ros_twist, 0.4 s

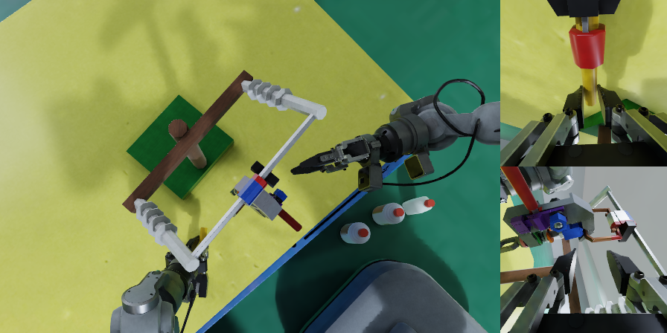R 495 -55 327, 40 88 26, -11 -24 97, 40. L 539 176 56, 22 -48 -85, 72 66 -19, 17. Camera 463 91 957, 14 -13 -98, -67 -74 0

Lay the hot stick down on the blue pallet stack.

right_twist: {linear: {x: 0.000, y: 0.000, z: 0.000}, angular: {x: 0.00, y: 0.00, z: 0.00}}
right_gripper: {position: 0.040}
left_twist: {linear: {x: 0.006, y: 0.020, z: -0.009}, angular: {x: 0.17, y: 0.09, z: -0.66}}
left_gripper: {position: 0.000}
